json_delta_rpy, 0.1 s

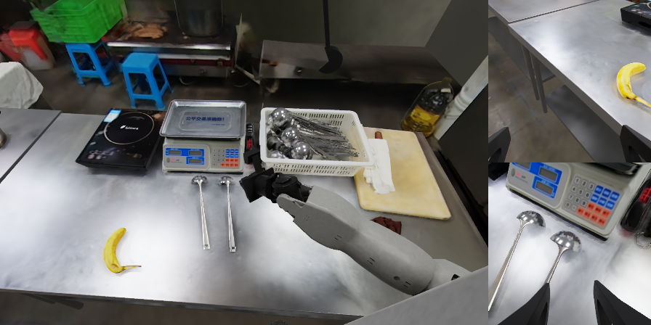R 482 -342 174, 77 -15 -62, -23 -97 -6, 37. L 447 245 174, 93 0 -37, 0 -100 0, 89. Base. Head -47 50. Camera 184 -5 794, 44 -48 -76, -73 -68 1

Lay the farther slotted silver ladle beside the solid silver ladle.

{"right": {"position": {"x": -9.1, "y": -15.6, "z": 16.0}, "rotation": {"roll": -1.8, "pitch": -1.6, "yaw": 1.0}, "grip": 0.42}}
